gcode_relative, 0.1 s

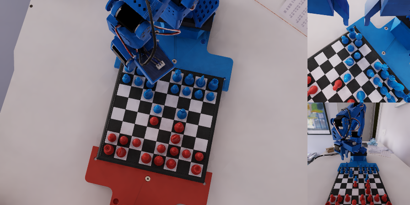R 115 -68 74, 0 0 -100, -75 66 0, 16. Camera 329 11 701, -23 -5 -97, -20 98 0

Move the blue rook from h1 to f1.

G91 G1 X0.4 Y-3.6 Z-6.3 A0.0 B0.0 C0.0 S15.2
